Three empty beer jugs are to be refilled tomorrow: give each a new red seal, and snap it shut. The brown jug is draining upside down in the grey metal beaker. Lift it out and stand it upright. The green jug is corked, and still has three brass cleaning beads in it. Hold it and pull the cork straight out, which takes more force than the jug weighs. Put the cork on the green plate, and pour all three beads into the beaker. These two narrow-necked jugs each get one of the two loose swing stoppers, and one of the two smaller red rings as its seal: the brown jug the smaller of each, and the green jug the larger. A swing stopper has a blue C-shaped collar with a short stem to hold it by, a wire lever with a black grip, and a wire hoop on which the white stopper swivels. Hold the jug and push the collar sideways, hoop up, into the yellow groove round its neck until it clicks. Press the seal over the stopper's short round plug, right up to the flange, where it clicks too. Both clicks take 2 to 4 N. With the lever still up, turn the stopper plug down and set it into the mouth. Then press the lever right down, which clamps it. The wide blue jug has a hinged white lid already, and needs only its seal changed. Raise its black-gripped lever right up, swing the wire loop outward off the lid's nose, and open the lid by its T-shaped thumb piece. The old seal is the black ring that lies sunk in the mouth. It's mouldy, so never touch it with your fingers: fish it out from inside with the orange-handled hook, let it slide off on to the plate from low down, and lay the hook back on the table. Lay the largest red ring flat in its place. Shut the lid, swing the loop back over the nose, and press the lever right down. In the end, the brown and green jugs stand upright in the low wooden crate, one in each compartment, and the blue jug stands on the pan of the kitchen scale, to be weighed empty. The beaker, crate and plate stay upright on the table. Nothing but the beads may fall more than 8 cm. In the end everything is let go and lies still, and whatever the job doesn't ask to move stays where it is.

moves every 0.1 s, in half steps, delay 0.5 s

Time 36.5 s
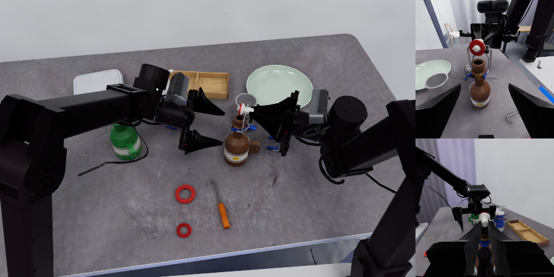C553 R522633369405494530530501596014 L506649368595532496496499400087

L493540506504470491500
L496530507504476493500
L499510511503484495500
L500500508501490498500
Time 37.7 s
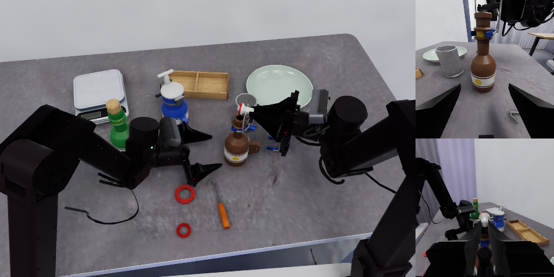C553 R522633369405494530530501596014 L503666366593524527528499404087

hold
L507502502
L511502503
L525506507
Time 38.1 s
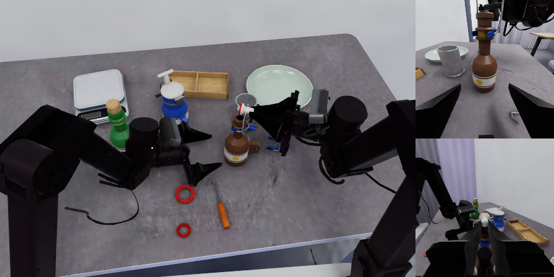C553 R522633369405494530530501596014 L503666367593524528529499404087

L536510510502500499500
L548510513
L551508517
L542506515
L530508510
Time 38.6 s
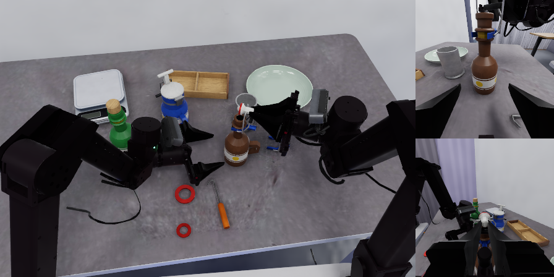C553 R522633369405494530530501596014 L505666367593524528529500404087

L518510505
L514508504
L507508502497500503460
L502506501497500503460
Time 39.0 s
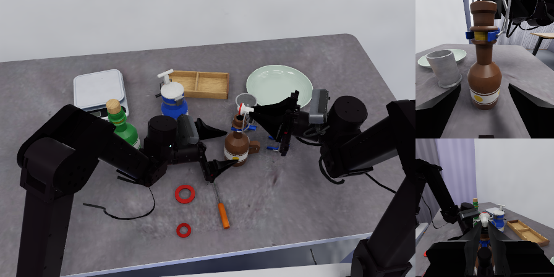C553 R522633369405494530530501596014 L515667370593523528529501404087

L500506500498500501460
L498504501500500500460
L498504501500500500460
L498504501500500500460
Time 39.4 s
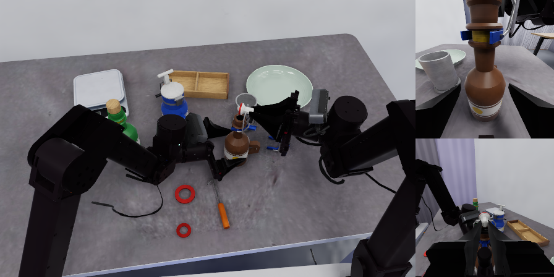C553 R522633369405494530530501596014 L518667371593523529529501404074

hold
hold
hold
hold
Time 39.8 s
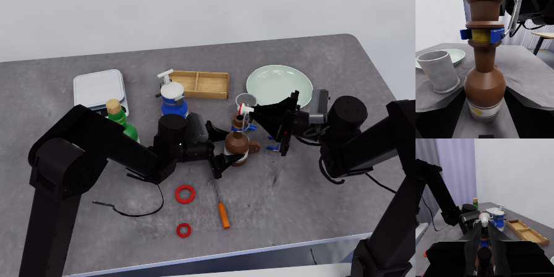C553 R522633369405494530530501595014 L518668371593524528529500404062

hold
R500498500499500496500
R498498501498500492500
R498498501496500487500
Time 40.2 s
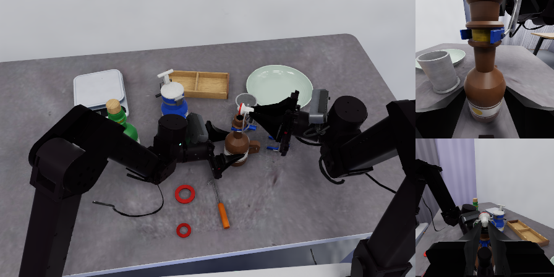C553 R522633369405494530530501595014 L518668371593523528529500404062

R498498501497500482500
R498498501496500478500
R496498499496498478500
R496498499495498476500
R498498499495500476500
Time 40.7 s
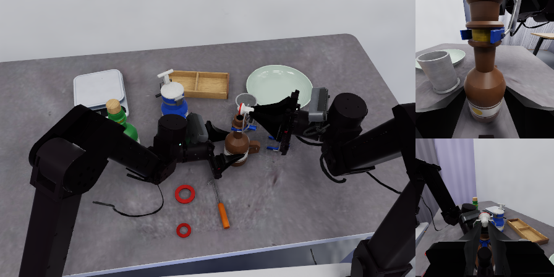C553 R522632369405499530530502595014 L518668371593523528529500404062

R498498499495500474500
R498498499494498473500
R498498499493498469500
R499498498493500467500
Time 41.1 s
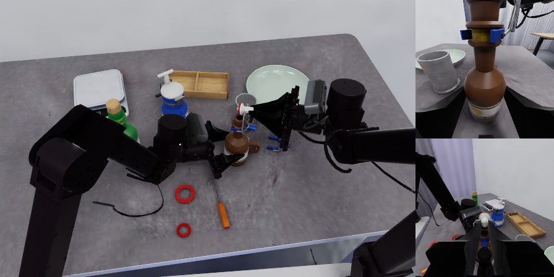C553 R521632369405513530530503595014 L518668371593523528529500404062

R499498496490500465500
R499498496489500463500
R497498497489498463500
R497500497489498463500
